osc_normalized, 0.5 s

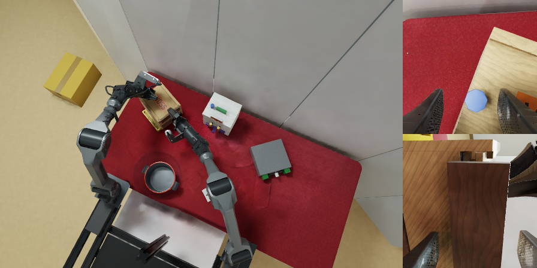R 427 214 120, 42 88 -20, 7 19 98, 63. L 486 365 139, 52 -4 -85, -9 -100 0, 44. Camera 99 -110 1290, 24 13 -96, 42 -91 -1

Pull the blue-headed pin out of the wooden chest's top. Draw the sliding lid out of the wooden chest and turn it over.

[0.000, -0.005, -0.002, -0.003, 0.009, -0.004, 0.44, -0.012, -0.006, -0.004, -0.006, 0.009, 0.010, 0.92]
